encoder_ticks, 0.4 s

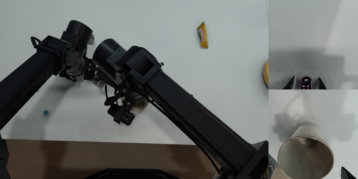R joints 48 124 121 -86 3 -12, 295 -1 117, 2 -2 -100, 86 -51 3, 86. L joints -21 115 85 -49 -4 -14, 393 163 14, 15 -1 -99, -11 -99 -1, 29. Camera 144 2 789, 24 0 -97, 1 -100 0
2591,3455,3424,1074,2082,1915,86,1807,3362,3021,1487,2006,1888,29

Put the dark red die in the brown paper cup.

2591,3455,3424,1072,2081,1915,87,1807,3362,3020,1493,2005,1888,11
